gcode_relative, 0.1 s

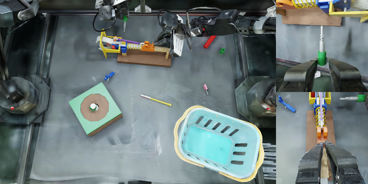R 208 -54 109, 9 78 -62, 100 -9 4, 0. L 342 72 93, -12 -37 -92, 1 93 -38, 16. Camera -248 -5 862, 32 2 -95, 2 -100 -2

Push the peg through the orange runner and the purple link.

T2 G91 G1 X-3.5 Y-14.3 Z-0.2 A-1.4 B0.2 C-1.3 S0.0
